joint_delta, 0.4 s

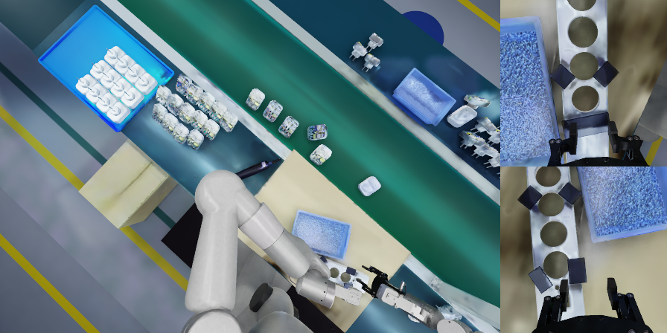R joints 25 62 -44 -105 7 10 73, 300 -177 95, -14 52 -84, 96 27 1, 46. L joints -62 33 96 -127 -118 58 58, 189 1 96, 1 -24 -97, -93 -35 7, 38. Camera 273 351 916, 8 6 -100, 65 -76 0

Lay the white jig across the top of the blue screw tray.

R557503426504510490494498 L452458548512479459492499
